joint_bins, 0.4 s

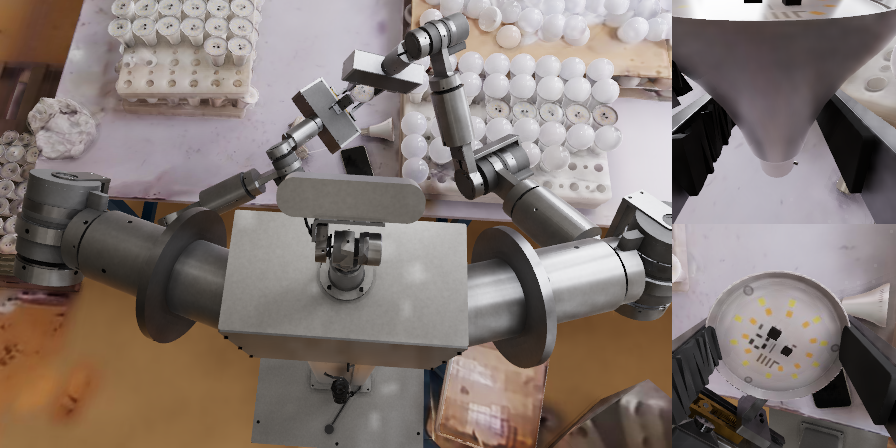R joints 151 -102 -99 -66 3 108 33, 526 -12 256, 27 32 -91, 4 -95 -32, 60. L joints 63 92 -39 -86 22 53 -14, 535 2 216, 75 -56 -35, -66 -64 -40, 42. Camera -249 4 1370, 35 2 -94, 6 -100 0

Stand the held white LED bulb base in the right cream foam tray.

128 128 128 128 128 128 128 145 128 128 128 127 128 128 128 185
